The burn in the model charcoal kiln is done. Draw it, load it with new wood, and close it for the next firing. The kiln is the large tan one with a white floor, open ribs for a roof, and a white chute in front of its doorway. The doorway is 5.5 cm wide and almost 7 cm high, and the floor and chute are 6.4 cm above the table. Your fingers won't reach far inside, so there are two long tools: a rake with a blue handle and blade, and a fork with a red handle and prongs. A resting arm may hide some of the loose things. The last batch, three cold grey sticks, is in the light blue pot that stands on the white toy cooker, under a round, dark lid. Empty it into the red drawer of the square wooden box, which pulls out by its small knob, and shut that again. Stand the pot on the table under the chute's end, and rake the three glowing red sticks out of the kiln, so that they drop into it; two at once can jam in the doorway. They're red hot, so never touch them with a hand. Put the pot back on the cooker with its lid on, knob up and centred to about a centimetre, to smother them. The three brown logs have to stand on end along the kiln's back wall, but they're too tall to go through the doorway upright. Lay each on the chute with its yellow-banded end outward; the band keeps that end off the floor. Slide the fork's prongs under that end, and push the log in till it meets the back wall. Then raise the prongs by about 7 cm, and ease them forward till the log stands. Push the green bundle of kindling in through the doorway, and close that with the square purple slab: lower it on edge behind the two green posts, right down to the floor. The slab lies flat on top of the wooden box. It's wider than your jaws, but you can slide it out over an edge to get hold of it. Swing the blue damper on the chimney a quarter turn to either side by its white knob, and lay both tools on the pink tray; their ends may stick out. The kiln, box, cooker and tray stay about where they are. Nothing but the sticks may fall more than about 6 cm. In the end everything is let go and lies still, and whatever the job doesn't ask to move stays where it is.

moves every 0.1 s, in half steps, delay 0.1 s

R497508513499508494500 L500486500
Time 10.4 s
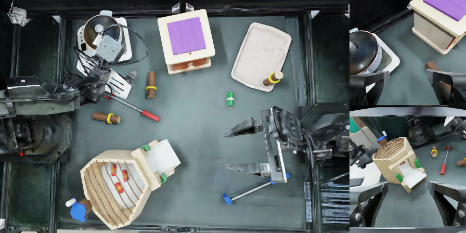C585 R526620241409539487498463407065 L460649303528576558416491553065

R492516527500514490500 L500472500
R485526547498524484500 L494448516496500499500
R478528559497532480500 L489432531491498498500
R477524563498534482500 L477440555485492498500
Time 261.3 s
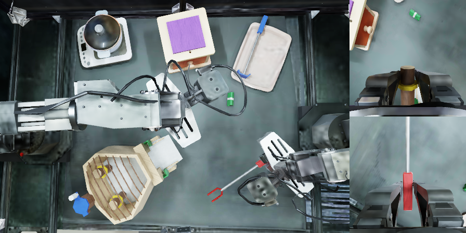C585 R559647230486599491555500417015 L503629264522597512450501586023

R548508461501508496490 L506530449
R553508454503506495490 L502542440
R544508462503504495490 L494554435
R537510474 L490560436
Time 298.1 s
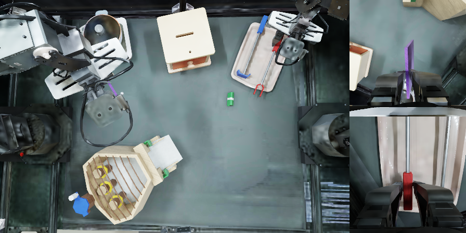C585 R582668323493599488592502461015 L459617282500600500585500552005

R507504504
R505502503
R505500503
R505500503
R507502502
R507502502
R507502502
R504500501
R504500501
R505500503
R504500501
R504500501
R504500501
R504500501
R504500501
hold
R504516499498498499490
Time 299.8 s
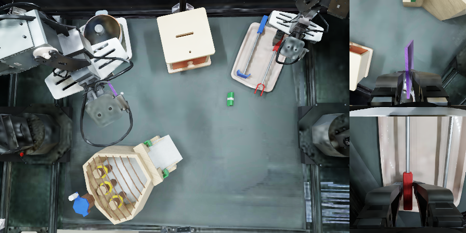C585 R582669324494599488592501461015 L459617282500600500585500552005

R505532497496496499490
R503538495
R503536495
R502522491
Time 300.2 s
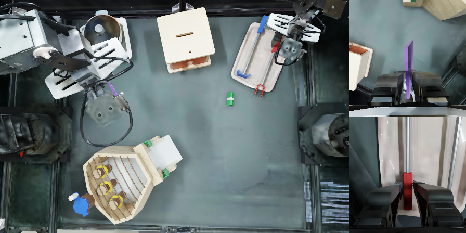C585 R583673324494599486593500463015 L459617282500600500585500552005

R503514489
R503508489
R503508487
R503506487498502499519
R503506487498502499519
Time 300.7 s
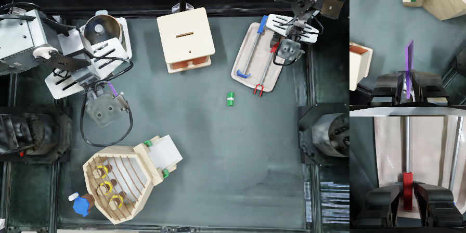C585 R583674324494599487593501462016 L459617282500600500585500552005

R502506491498500499515
R502504491
R502504493
R502504493
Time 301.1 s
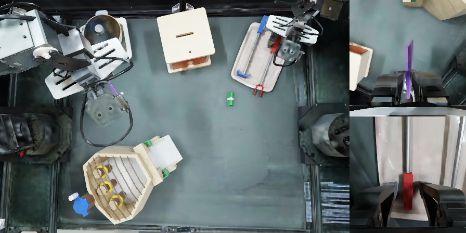C585 R583675324494599487593501462032 L459617282500600500585500552005

R502504493
R500482498500500500500
R497458503502502501500
R484440492502498501500
R470428481502496501500
R455448458500490502512
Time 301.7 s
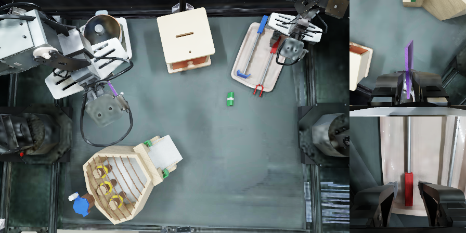C585 R582668322494599485593500462032 L459617282500600500585500552005

R443468444499484502512
R439482435496484501507
R459490450498490500500
R459492450498490500500
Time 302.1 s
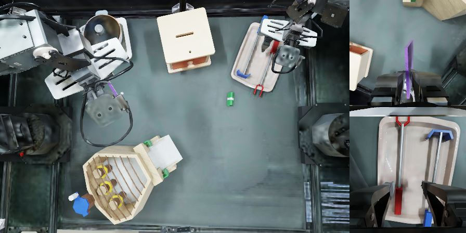C585 R574664315495599484595500470043 L459617282500600500585500552005

R456492445496488501500
R444490433496486501500
R441488426496484501500
R441488426496484501500
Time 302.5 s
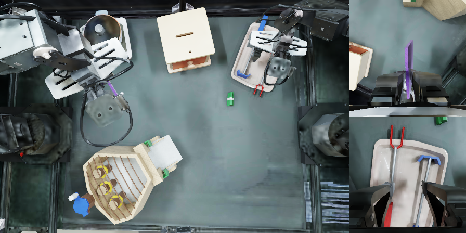C585 R566664306496598482597500477043 L459617282500600500585500552005

R441488428494484501500
R443490429494484501500
R442488430494484501500
R441486436497486503500
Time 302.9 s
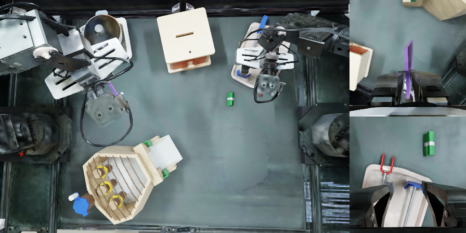C585 R557663294498598478599500487043 L459617282500600500585500552005

R456490457499490502500
R462494464499492502500
R465494467498492500500
R464494464496492501500
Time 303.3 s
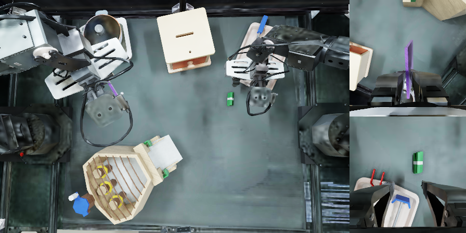C585 R550661287498597477600501494043 L459617282500600500585500552005

R467496467498492500500
R473496474
R481496480498498500500
R484502485
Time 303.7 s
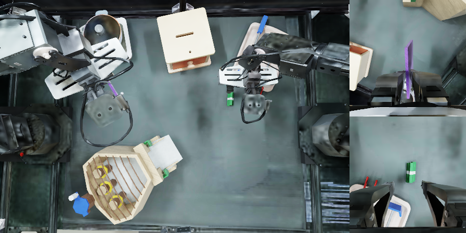C585 R546661283499597476600500498043 L459617282500600500585500552005

R487508489
R487512489500498502500
R489514488
R491514488
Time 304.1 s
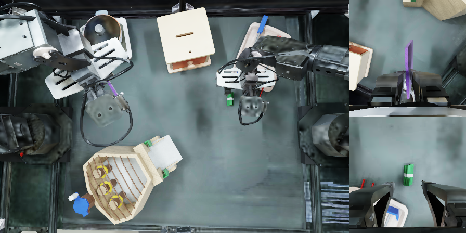C585 R545662282499597476600501498043 L459617282500600500585500552005

R495510489
R499508488
R501504489
R501504489
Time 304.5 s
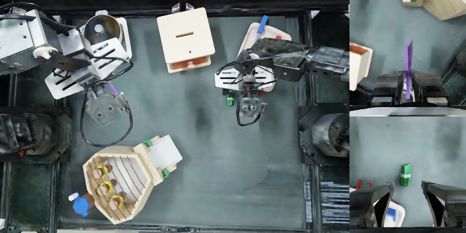C585 R544663282498597477600502498043 L459617282500600500585500552005

R501504489
R501504489
R501504489
R501504489
R501502489
R501504489
R501504489
R501504489
R501504489
R503520479495494497500
R507534469494490493500
R504544476495486495500
R500546484498484499500
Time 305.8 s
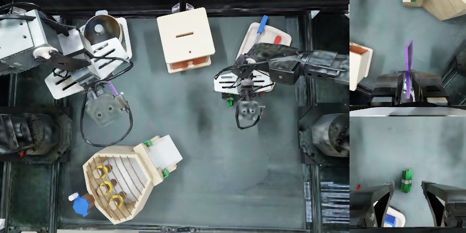C585 R544667279501597474600500502043 L459617282500600500585500552005

R500542492500488500500
R500536492500492500500
R501522494
R501516496
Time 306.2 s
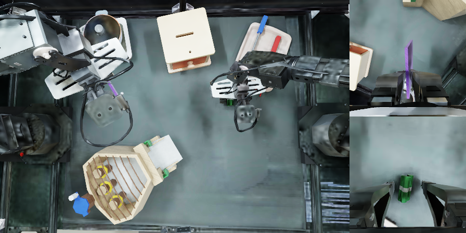C585 R544674277502597474600500508043 L459617282500600500585500552005

R503514497
R503516497
R501516498
R500512502
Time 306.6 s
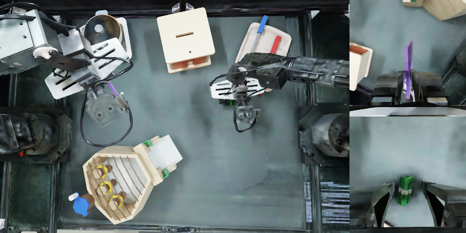C585 R544675277502597474600500509043 L459617282500600500585500552005

R500510508502500500500
R499506513
R498506515502502501500
R497506513
R497506511
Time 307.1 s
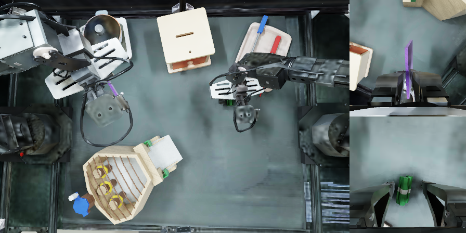C585 R543675277502597474600501509043 L459617282500600500585500552005

R499508511
R499508513
R500508510
R500508510
R500508510
R499506511
R500508510
R500508510
R500508510
R500508510
R500508510
R499502515
R498498519504502501500
R498498519
R496498517
R498498517504502501460
R498498515502504501460
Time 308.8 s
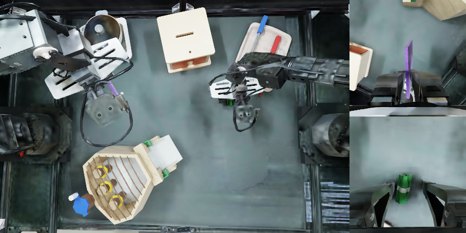C585 R543676278501597475600501510037 L459617282500600500585500552005

R499498513502504500471
R501498512502504500481
R500498510502504500481
R500498510500502500481
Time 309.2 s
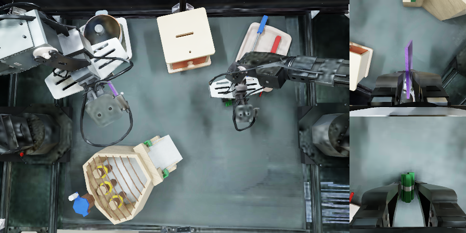C585 R543676279501597476600501509020 L459617282500600500585500552005

R498482509
R498464509
R477452491500514502490
R454444474503526503490
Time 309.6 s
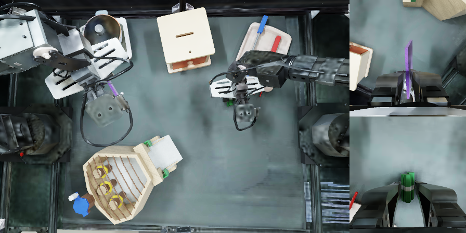C585 R543674278503597475600499508020 L459617282500600500585500552005

R453452477503522505490
R446460464501522506490
R438466458501530504490
R443470462501526504490
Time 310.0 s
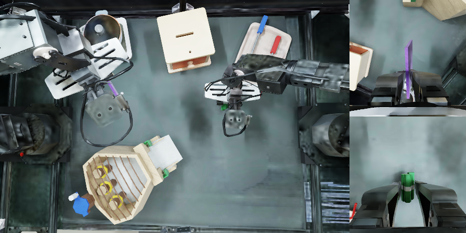C585 R537669273499597475600499491020 L459617282500600500585500552005

R440468459501526506490
R436466458501532506490
R443470462499526504490
R439470460499526504490
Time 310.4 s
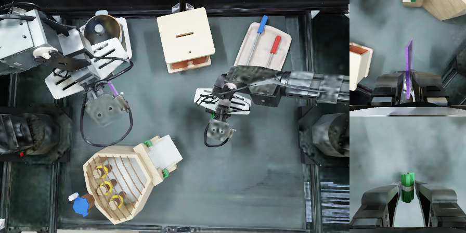C585 R528665266495597476596499474020 L459617282500600500585500552005

R434472457501532504490
R441474463501528504490
R440474457501526504490
R434472459501532504490
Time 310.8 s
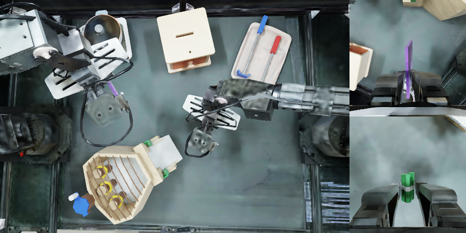C585 R520662258491597477590498457020 L459617282500600500585500552005

R441474463501528504490
R439472460501528506490
R432468457501532506490
R439470463501526506490
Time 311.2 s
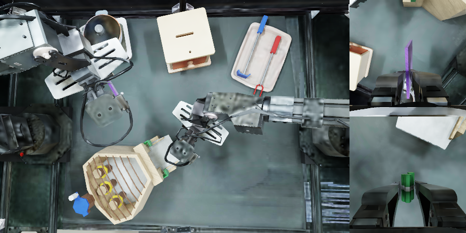C585 R511659252487597480580498440020 L459617282500600500585500552005

R439470460501526506490
R436468458501530506490
R441470463501526504490
R448470463501522506490
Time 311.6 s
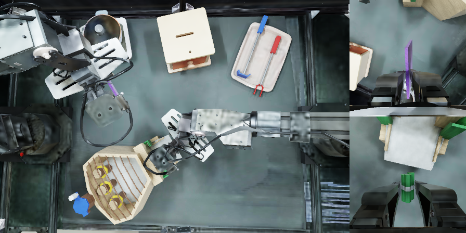C585 R501656244484597483566498425020 L459617282500600500585500552005

R454470470499520506490
R457470476499518506490
R462472479499514506490
R467474481501512506490
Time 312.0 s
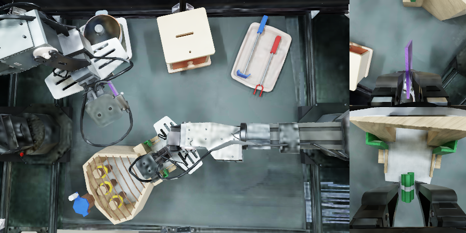C585 R496655240482597485558498418020 L459617282500600500585500552005

R471476484501510506490
R472480486501506506490
R474486488499506506490
R477488489499506506490
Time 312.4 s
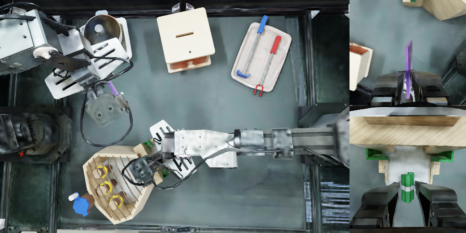C585 R493654238482597487553498415020 L459617282500600500585500552005

R477488489499508506490
R477486491500506508490
R480482495500502508490
R483478496500500508490
